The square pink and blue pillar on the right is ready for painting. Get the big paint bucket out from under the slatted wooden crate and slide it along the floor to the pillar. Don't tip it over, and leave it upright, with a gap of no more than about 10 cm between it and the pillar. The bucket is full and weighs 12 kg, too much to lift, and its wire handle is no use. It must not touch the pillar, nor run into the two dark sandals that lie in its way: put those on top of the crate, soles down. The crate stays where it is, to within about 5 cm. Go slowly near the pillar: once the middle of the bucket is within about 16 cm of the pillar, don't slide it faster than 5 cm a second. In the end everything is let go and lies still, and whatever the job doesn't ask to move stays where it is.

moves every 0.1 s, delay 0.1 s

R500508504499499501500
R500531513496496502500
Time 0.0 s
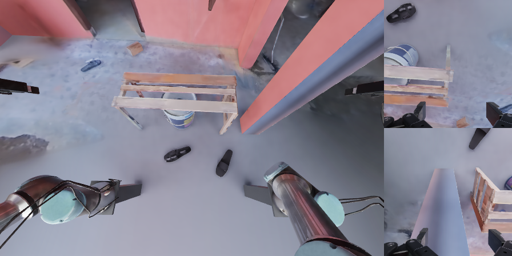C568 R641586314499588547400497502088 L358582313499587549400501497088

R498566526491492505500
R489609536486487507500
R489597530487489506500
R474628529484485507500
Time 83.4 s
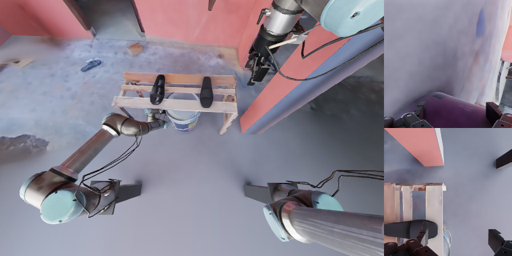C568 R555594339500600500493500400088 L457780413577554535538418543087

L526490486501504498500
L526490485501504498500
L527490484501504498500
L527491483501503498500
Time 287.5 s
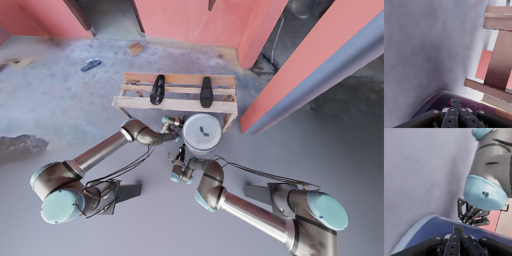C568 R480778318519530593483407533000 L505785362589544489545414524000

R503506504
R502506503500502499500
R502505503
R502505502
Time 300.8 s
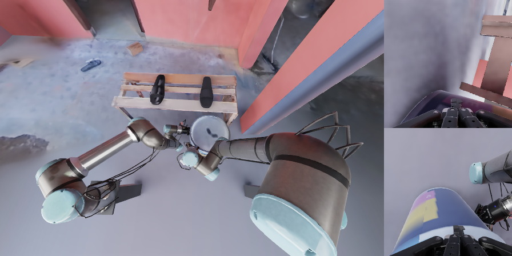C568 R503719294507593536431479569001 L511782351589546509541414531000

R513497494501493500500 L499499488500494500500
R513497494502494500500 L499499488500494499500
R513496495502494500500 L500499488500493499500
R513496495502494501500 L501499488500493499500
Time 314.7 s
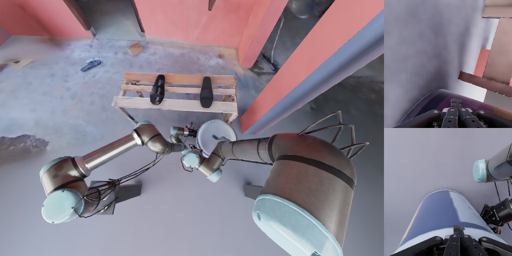C568 R512722288517594529440487579001 L527783345589545504542414529000

R519490502499497498500 L500495496500496500500
R519492498499496497500 L500496494500495500500
R519494495499495497500 L499497492500494500500
R518497493499494497500 L499499491500493500500
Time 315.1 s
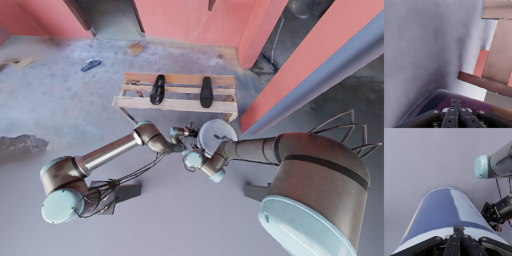C568 R516720288518594528437489577001 L527782343589546507542414531000

R517499492499493497500 L499499490500492500500
R517500491499493497500 L498499490500492500500
R517501491499493497500 L498499489500492500500
R518501490499493497500 L498499488500492500500
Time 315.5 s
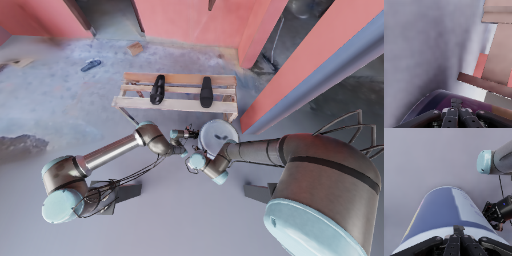C568 R519719285517594528433490574001 L526782342588546512540414533000

R518501490499493497500 L498499488500492500500
R518500490499493497500 L498499488500492499500
R518500490499493496500 L499499488500492499500
R518499490499493496500 L500499488500493499500
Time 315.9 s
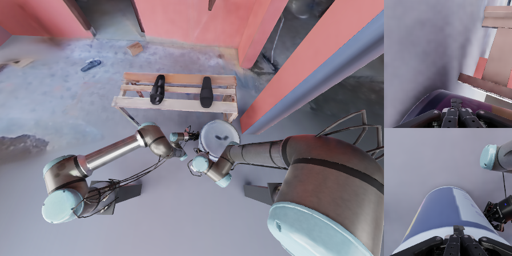C568 R522719282517594528429492569001 L526782339587546518538415536000

R518498490499493496500 L501500489500493500500
R518498491500493497500 L501500489500493500500
R519498491500493497500 L501500489500492500500
R521498491500491497500 L501499487500492500500
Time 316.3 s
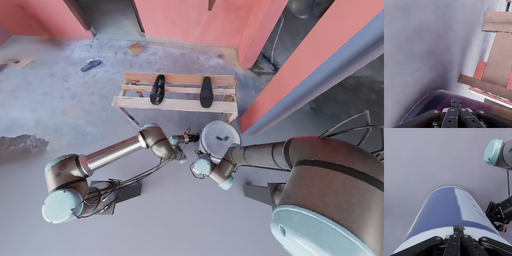C568 R525720279517595528425494566001 L526782337586546523535414538000

R521498492500492496500 L501499487500492500500
R520498493500492496500 L501499488500492500500
R522498493500491496500 L502498487500493499500
R522498493500491497500 L502498488500493499500
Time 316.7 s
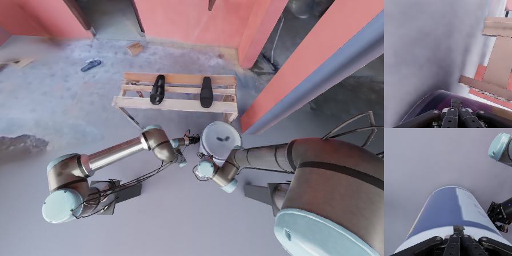C568 R528720276517595528421496561000 L525782334583546530533415540000

R523497493500490496500 L502498487500493499500
R527497493500489496500 L504498486500493499500
R530497494500487496500 L505498486500493499500
R535496494500485495500 L507498485500493499500
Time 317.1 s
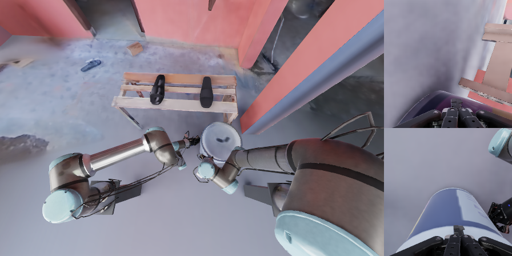C568 R530720274517595527419498558000 L525783331581546535530415542000

R533496496500487495500 L507498486500493499500
R528498496500490495500 L505498487500493499500
R525498496500492496500 L504498487500492499500
R524498497500493496500 L505499485501489499500
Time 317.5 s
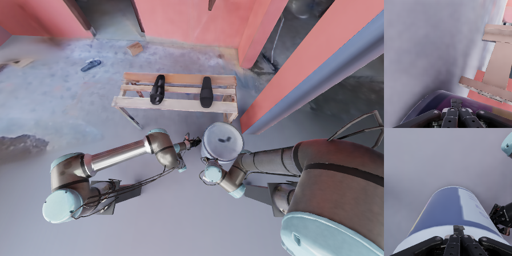C568 R536719272516595528413500549000 L526782329580546538529415543000

R523498498500493496500 L505499486500490499500
R522497498500493496500 L505499487500491500500
R521497499500493497500 L505499487500492500500
R521497499500493497500 L505499487500492500500
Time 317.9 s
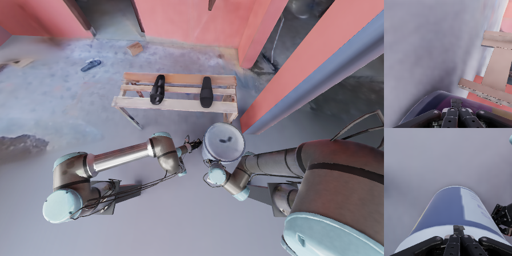C568 R540719270517595528410503543000 L527782326577546545525414545000

R519496499500493497500 L504499487500492499500
R519496499500493497500 L504498487500492499500
R518496499500493497500 L504498487500492499500
R518496500500493498500 L504498487500493499500
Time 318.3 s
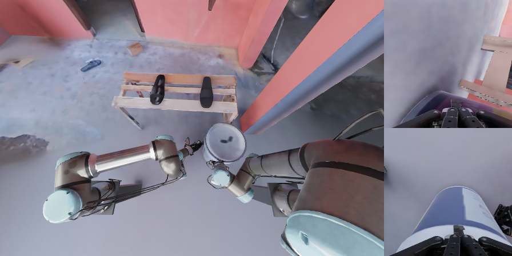C568 R545719268517594528408506538000 L527783323573546550522414547000

R517497500500493498500 L505498488500493499500
R513497502501495499500 L505499491500495499500
R515498503501494499500 L506499492500495500500
R515498504501494499500 L506499492500495500500
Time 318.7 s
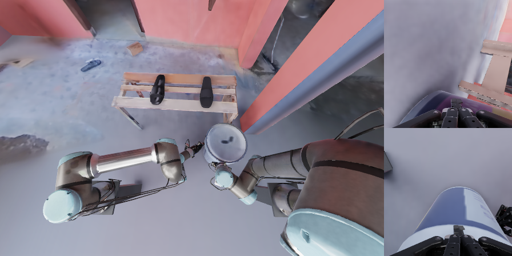C568 R549719267517594528406508533000 L528782321570546554519414548000

R513499503501495498500 L506499492500495500500
R512499503500496498500 L505499492500495499500
R511499503500496498500 L505498492500496499500
R511498503500497498500 L505498492500496499500
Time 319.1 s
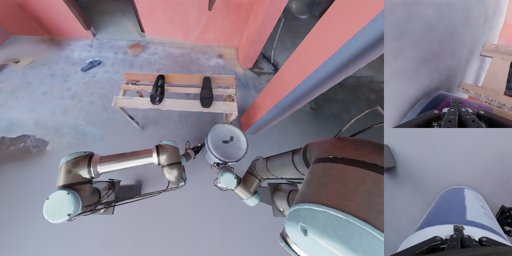C568 R552719266517594528404509528000 L529783320568546558517414549000

R510498503501497499500 L504498492500497499500
R509497504501497499500 L504498492500497499500
R510497505501496499500 L505498493
R509498507501497499500 L505498495500497499500
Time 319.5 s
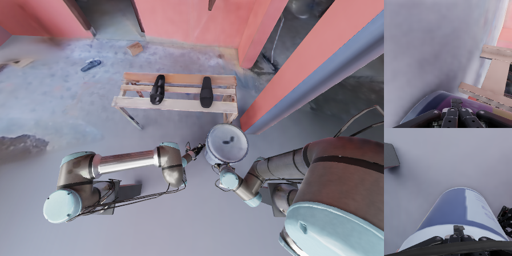C568 R553719265517595528404510526000 L529783318566546560515414549000

R509499507501497499500 L506499496
R508499507501497499500 L506499497
R507499507 L506499497500498499500
R506498506 L505499496
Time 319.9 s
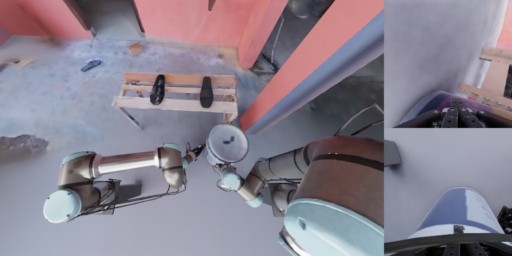C568 R555719265517595528403510523000 L529783318565546561514414549000

R507499507 L505498495
R506499508502498499500 L505498495500498499500
R506498507 L505499495
R506498507 L505499496499498499500
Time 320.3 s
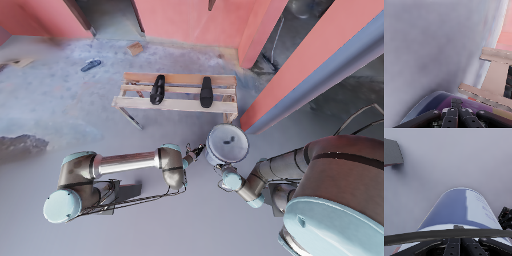C568 R556719264517595528403511522000 L530783317564545562513414549000

R506498508502498499500 L505498496
R506499509 L505498496
R506499508 L504498495500499500500
R506499508502498499500 L504497495500498500500
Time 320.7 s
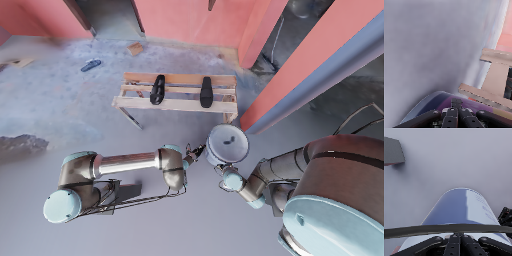C568 R557719264517595528403511520000 L530783316563546563512414550000

R506499509 L504497495
R504499510 L504497496
R503498509 L504498497
R503499510 L504498498
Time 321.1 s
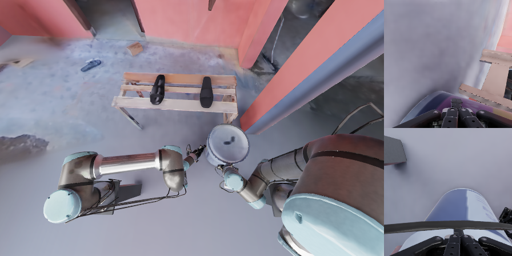C568 R558719264517595528403512519000 L530783316562546564512414550000

R502499512 L505498499
R502498514 L505498500
R502498515 L504498500
R500500500500500500500 L500500500500500500500
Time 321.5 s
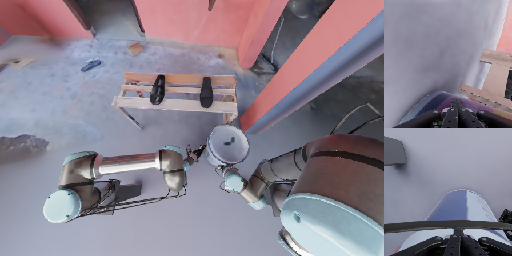C568 R558719263517595527402512518000 L530783316561546564512414550000

hold
R499499497 L499500500
R498499493 L498499500
R497499491 L498499500
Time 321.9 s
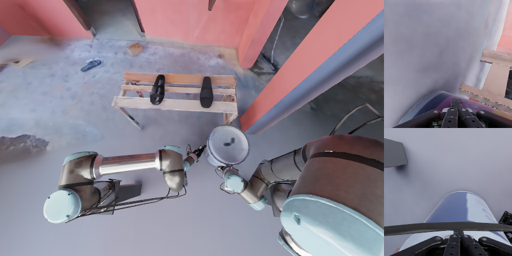C568 R558719261517595526402512518001 L530783315561546564513414550000

R497498492 L498499500
R496498490
R496498490
R497499491
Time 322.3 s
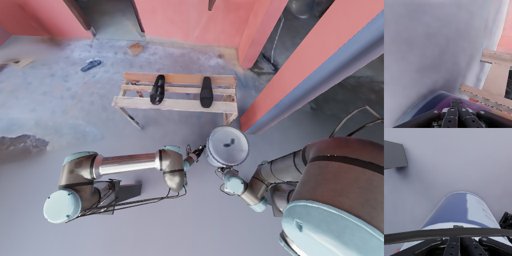C568 R558719259517595527402512518001 L530783315561546564513414550000

R498500494
R499500497
hold
hold
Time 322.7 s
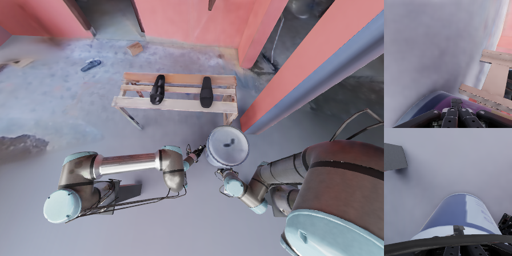C568 R557719258517595527402512518001 L530783315561546564512414550000

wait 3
R495501500501504499500 L500501505500504500500
R490503500501508499500 L500502510501508500500
R485504501502512498500 L502502514501512500500
R482505503502514498500 L502503516501514500500
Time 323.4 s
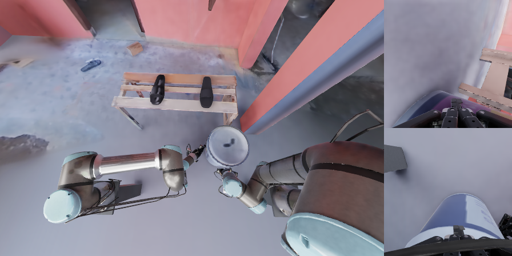C568 R556720257519594527403513522001 L530783317564546562514414549000

R480506504502515497500 L504502517501515500500
R479506505501516497500 L505502517500516499500
R483505504501512498500 L504502513500512500500
R484505505501512498500 L505502513500512500500
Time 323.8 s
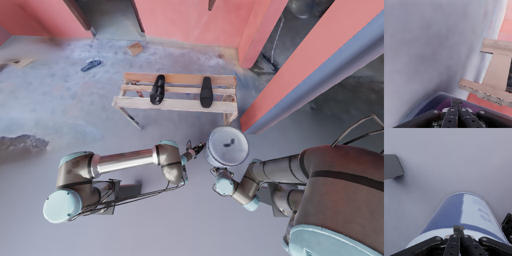C568 R551721258523594526407514533001 L532783320570545555519414547000

R484506506500512498500 L506502513500512500500
R483507508500513497500 L508503513500513500500
R482507509500514497500 L509503514500514500500
R484506508500512497500 L507503512500512500500
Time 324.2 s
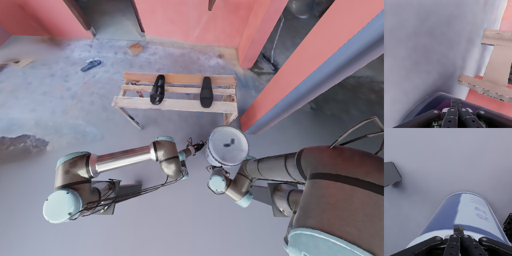C568 R547722260528593523412516544001 L534783324576545546524414545000

R484507508500512497500 L508503512500512500500
R484507509500512497500 L508503512500513500500
R483508510500513497500 L510503512500514500500
R483508511500514497500 L510503512499514500500
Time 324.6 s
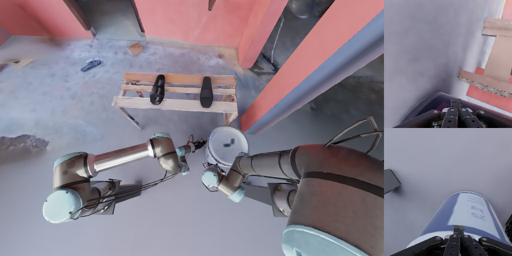C568 R543723262532592521417517553001 L536783327581545538528414542000

R485507509500512497500 L509502510499512500500
R487507510500511497500 L509502510499512500500
R488506510499511498500 L509502509500511500500
R489506511499511498500 L509503508500511500500
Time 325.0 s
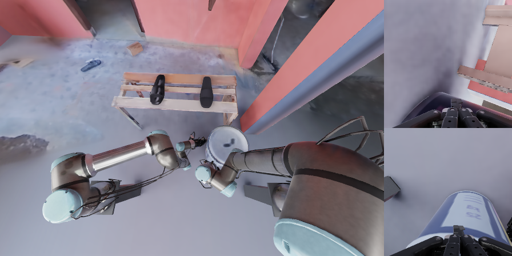C568 R539725265536592518422519560001 L539784329584545530532414540000

R490506510499510498500 L509503507500510500500
R491506510499510498500 L508503507500509501500
R491506509499509498500 L507503506500509501500
R492505508499508498500 L507503505500508501500
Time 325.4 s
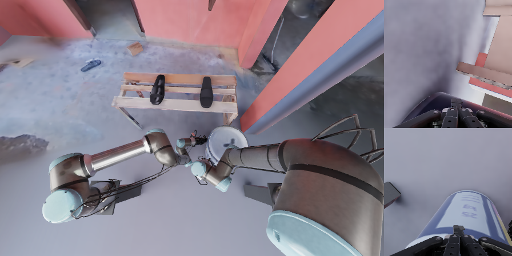C568 R536726267539591514428520566001 L541784331587545522535414537000

R494504506500506499500 L504503504500506500500
R496504506500505499500 L504503503500505500500
R497504506500505499500 L504503502500505500500
R498504506499505499500 L504503501500505500500
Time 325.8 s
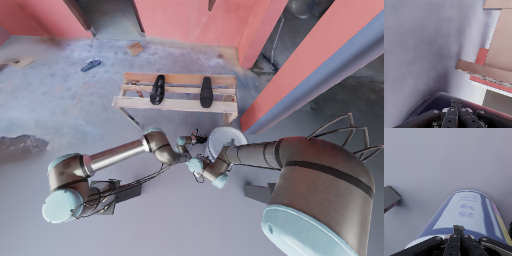C568 R535726269541591512432521570001 L543784332588545517537414535000

R498504506499505499500 L505503500500504500500
R499504506499504499500 L504503500500504500500
R499504505499504499500 L504503500500504501500
R499504505499503499500 L503503500500504501500
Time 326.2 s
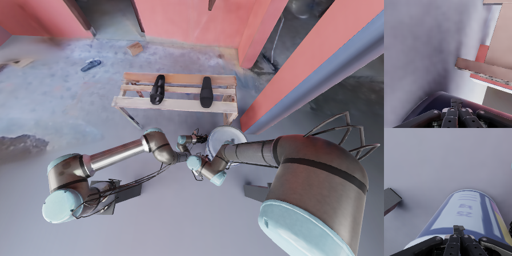C568 R534727270542590510435522573001 L544784332588545514538414533000

R499503504500503499500 L502503500
R500502503 L502502500
R501501503 L501502499
R502500503 L501501499
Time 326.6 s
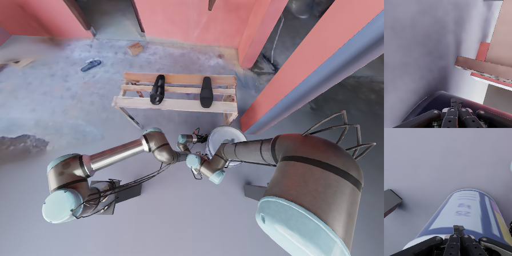C568 R534727272543590509437523574001 L545784332588545512540414532000

R503500503
R503500503 L501501498
R503500503 L501500498
R503499503 L501500498
